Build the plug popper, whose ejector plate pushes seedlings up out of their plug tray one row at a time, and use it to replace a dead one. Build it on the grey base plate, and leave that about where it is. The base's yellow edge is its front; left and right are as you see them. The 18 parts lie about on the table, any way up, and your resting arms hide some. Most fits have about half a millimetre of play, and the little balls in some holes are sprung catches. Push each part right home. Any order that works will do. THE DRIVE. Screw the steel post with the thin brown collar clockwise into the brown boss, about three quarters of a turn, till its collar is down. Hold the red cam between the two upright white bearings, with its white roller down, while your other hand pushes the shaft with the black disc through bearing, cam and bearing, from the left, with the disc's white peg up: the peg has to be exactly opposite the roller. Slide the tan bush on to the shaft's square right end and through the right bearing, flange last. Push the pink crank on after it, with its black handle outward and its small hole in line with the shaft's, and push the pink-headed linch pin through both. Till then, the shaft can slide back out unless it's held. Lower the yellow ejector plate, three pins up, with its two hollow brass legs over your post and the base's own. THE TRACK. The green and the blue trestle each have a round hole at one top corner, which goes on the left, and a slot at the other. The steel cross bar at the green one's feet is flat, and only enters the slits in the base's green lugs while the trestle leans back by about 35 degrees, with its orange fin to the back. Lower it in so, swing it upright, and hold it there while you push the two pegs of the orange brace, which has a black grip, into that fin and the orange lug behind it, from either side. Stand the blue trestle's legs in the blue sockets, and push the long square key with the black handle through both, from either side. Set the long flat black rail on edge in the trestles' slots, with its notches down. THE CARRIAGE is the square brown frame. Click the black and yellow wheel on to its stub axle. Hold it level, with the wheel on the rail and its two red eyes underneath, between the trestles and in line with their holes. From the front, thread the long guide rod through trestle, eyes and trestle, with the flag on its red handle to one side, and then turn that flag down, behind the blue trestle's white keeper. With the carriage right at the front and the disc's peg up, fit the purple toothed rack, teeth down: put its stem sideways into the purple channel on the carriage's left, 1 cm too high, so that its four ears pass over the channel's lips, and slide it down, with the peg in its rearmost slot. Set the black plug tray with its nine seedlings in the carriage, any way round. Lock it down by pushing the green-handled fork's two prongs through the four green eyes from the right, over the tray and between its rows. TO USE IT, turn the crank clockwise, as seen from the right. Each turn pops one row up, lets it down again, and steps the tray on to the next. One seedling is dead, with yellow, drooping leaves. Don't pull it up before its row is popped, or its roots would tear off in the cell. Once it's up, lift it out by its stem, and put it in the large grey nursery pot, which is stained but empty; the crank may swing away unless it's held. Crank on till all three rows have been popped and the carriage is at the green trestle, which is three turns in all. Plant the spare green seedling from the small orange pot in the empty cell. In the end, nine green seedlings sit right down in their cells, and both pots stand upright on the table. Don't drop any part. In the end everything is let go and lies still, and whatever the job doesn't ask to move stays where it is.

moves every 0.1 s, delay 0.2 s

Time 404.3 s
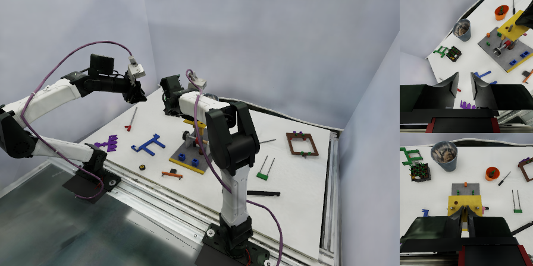C539 R498624428541549577588500453007 L442607443573541554542536417032

hold
hold
hold
hold
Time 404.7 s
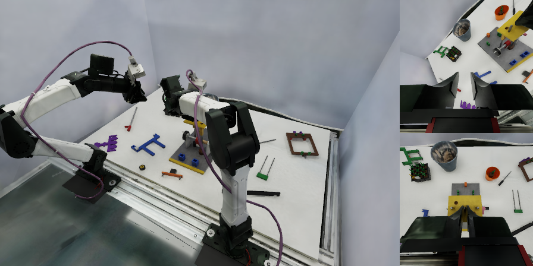C539 R498624428541549577588500453007 L442607443573541554542536417032

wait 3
R499501501
R499502501
R499503501
R499505501
R499507500
R500508500
R500506500
R500503500
hold
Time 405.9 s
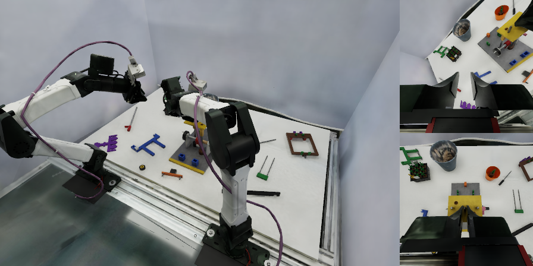C539 R498625428541549577588500453007 L442607443573541554542536417032

hold
hold
hold
R499502501
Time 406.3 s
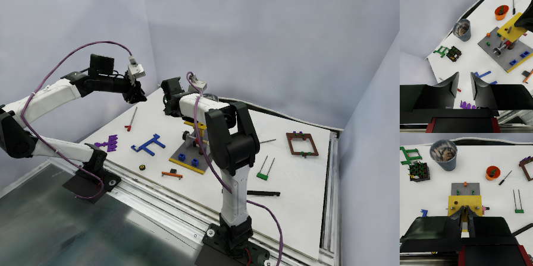C539 R498626428541549577588500453007 L442607443573541554542536417032

R499503501
R499504501
R499505501
R500506500
R500507500
R500506500
R499504500
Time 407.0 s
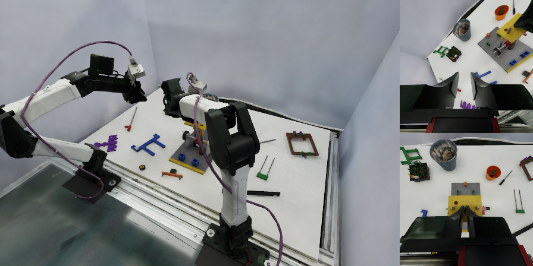C539 R498627428541549577588500453007 L442607443573541554542536417032

R499502500
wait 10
R499505502501501500493
R498509504502501501493
R498515504
R498518504
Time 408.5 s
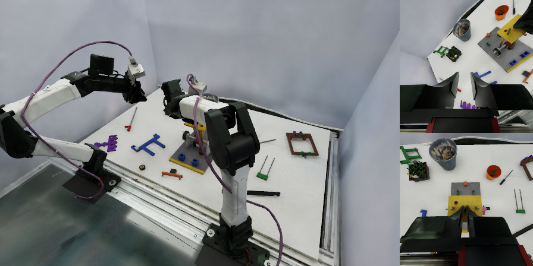C539 R498628428541548577588500453007 L442607443573541554542536417032

R498519504
R498519504
R498520504
R498521504
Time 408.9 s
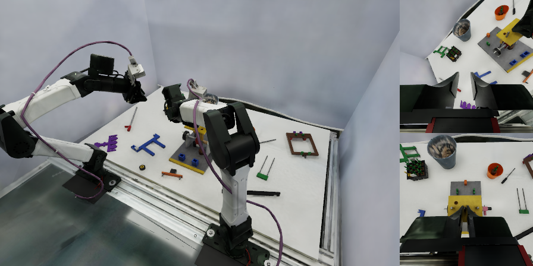C539 R498632428541548578588501453007 L442607443573541554542536417032

R498521504
R498521504
R498520504
R498519503
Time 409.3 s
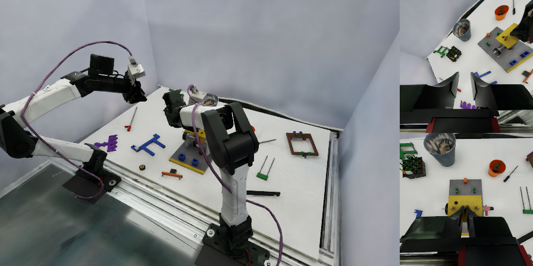C539 R498637428541548578588501453007 L442607443573541554542536417032

R498516504
R498516503500501500493
R499518502
R499520501499501499493
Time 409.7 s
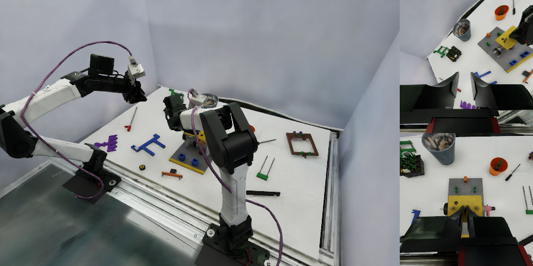C539 R498640428541548578588501453007 L442607443573541554542536417032

R499522501
R500523500498501499493
R500521500
R500517500
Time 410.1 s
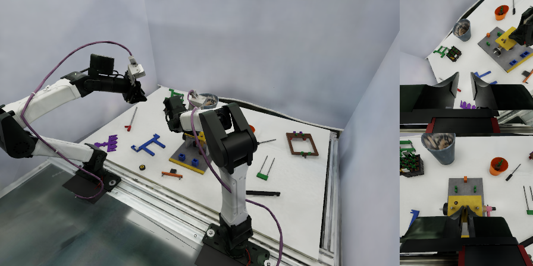C539 R498642428541547578588501453007 L442607443573541554542536417032

R500510500
R500507500
R500507499
R500506499
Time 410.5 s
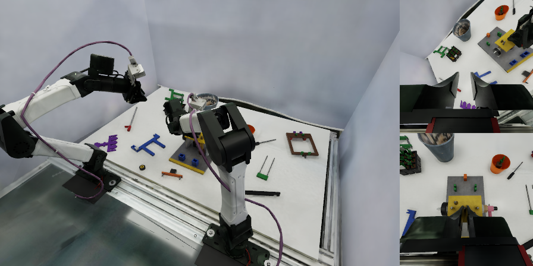C539 R498645428541548578588500453007 L442607443573541554542536417032

R500506499
R500505499
R500505499
R500505499
R501505499
R501505499
R501504499
R500504499
R500504499
R500504499
R501504499
R501504500
R501504500
R500504499
R500505499
R500507500
R501507500
R501506500
R500506500
R500506499
R500505499
R500505499
R501505500
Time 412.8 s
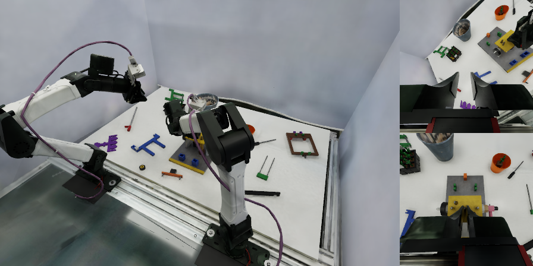C539 R498646428541548578588500453007 L442607443573541554542536417032

R501505500
R501505500
R500505499
R500505499
R500505499
R501504500
R501504500
R501504499
R500501499
R500501499
R500501499499500500514
